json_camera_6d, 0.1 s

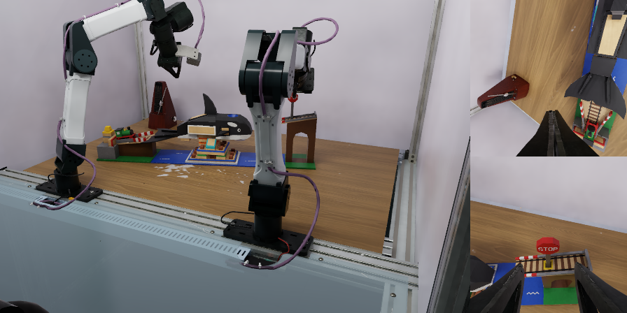R 179 -210 1175, 11 10 99, 99 4 -11, 45. L -195 -273 1281, 13 61 78, -2 79 -62, 0. Camera 503, 0 -93 -37
{"right": {"position": [0.179, -0.210, 1.175], "rotation": [0.052, -0.994, 0.097, 0.993, 0.041, -0.114], "gripper": 0.045}, "left": {"position": [-0.195, -0.273, 1.281], "rotation": [0.991, -0.063, -0.115, -0.022, 0.786, -0.617], "gripper": 0.000}}

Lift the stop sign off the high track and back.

{"right": {"position": [0.177, -0.203, 1.165], "rotation": [0.054, -0.991, 0.123, 0.994, 0.042, -0.096], "gripper": 0.046}, "left": {"position": [-0.195, -0.273, 1.281], "rotation": [0.991, -0.064, -0.115, -0.021, 0.787, -0.617], "gripper": 0.000}}
